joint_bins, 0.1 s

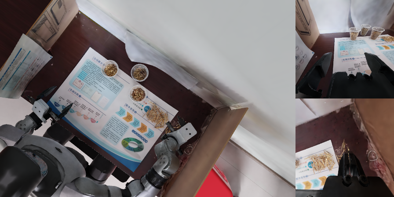R joints -33 -48 -1 17 92 68 -47, 325 -278 47, 46 -9 -88, -29 -95 -6, 1. L joints 52 14 -8 -41 -4 -3 -5, 165 142 76, 94 -14 -30, -15 -99 -1, 81. Camera 288 -172 1187, 5 5 -100, 61 -80 -1

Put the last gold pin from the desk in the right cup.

127 127 129 116 131 133 129 3 128 128 128 128 128 128 128 255
